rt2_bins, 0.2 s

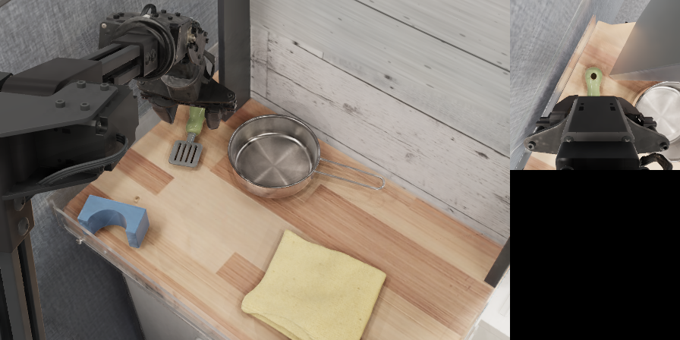R 349 197 45, 24 13 -96, 46 -89 -1, 37. Camera 12 -154 596, 47 37 -81, 62 -79 0

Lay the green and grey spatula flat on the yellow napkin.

0 129 129 120 128 128 129 68
